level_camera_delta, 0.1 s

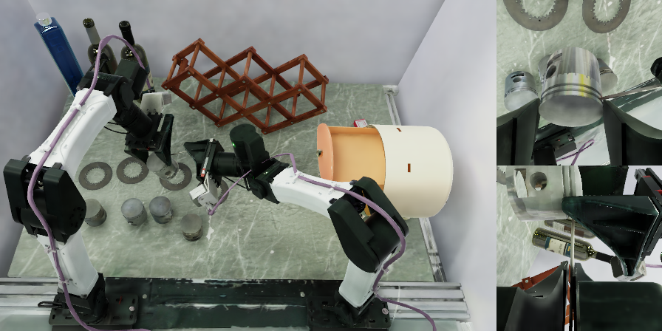R -116 740 493, -93 29 21, -30 -95 -5, 2. L -194 763 481, 36 93 8, 92 -33 -22, 59. Camera 944, 4 85 52, 100 -4 0

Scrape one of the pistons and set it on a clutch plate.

R500498500501499501498 L500498500500500500459
